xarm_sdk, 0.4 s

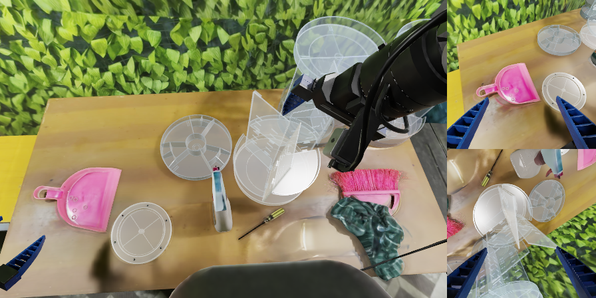R 385 -173 339, 23 28 -93, 39 85 35, 102. L 242 407 213, 74 -34 -58, -41 -91 1, 102. Camera 128 5 754, 46 -3 -89, -6 -100 0
right.set_servo_cartesian([385.3, -173.2, 339.4, 159.3, 5.2, 153.7])
right.set_gripper_position(850)
left.set_servo_cartesian([241.8, 407.1, 213.3, 178.9, -54.7, -23.0])
left.set_gripper_position(850)

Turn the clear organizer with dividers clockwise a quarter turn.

right.set_servo_cartesian([385.1, -154.9, 341.6, 162.1, 7.4, 158.6])
